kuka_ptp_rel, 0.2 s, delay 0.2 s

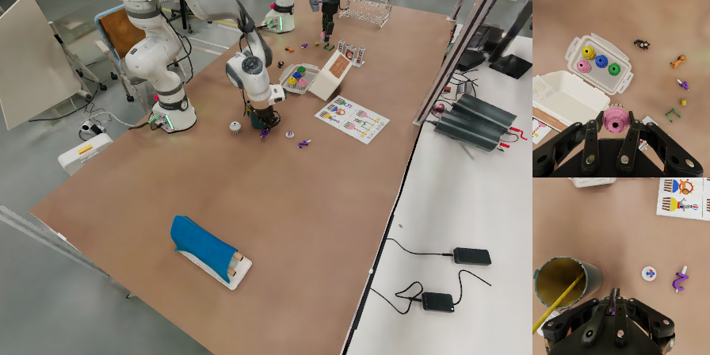R joints 5 6 8 -151 37 157 -108, 415 -405 48, 1 26 -97, 100 -5 0, 7. L joints -22 8 -22 -121 5 128 102, 424 152 196, -1 0 -100, -55 83 1, 52. Camera 861 -1148 858, -32 50 -81, 86 50 -3

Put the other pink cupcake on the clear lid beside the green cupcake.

R: GRIP(0.0)
L: PTP_REL {A1 -1.08, A2 2.88, A3 -0.38, A4 0.57, A5 1.83, A6 1.87, A7 0.67}
L: GRIP(52.0)
